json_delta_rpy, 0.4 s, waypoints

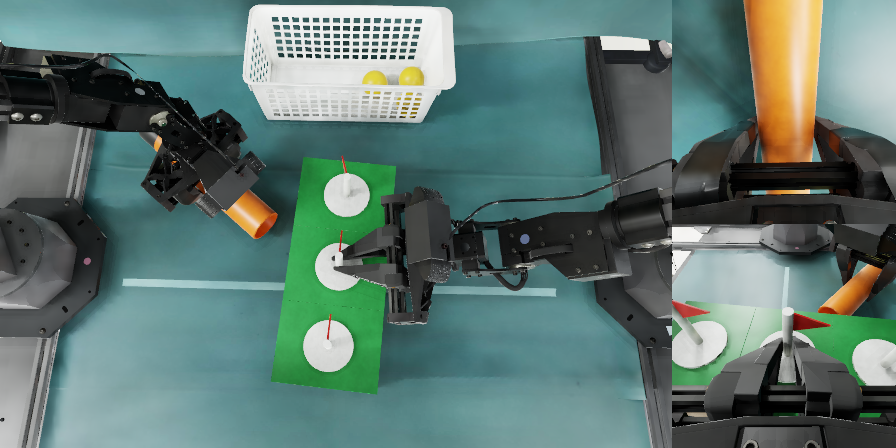R -12 5 124, -3 92 -38, 100 4 0, 7. L 131 201 33, -5 -8 -100, -76 65 -1, 46. Camera -129 4 690, 29 2 -96, 2 -100 -1

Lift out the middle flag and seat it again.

{"right": {"position": {"x": 0.0, "y": -0.2, "z": 0.6}, "rotation": {"roll": -0.1, "pitch": -0.2, "yaw": -0.7}, "grip": 0.00}, "left": {"position": {"x": 0.0, "y": 0.0, "z": -14.0}, "rotation": {"roll": -0.2, "pitch": 0.0, "yaw": 0.5}, "grip": 0.09}}
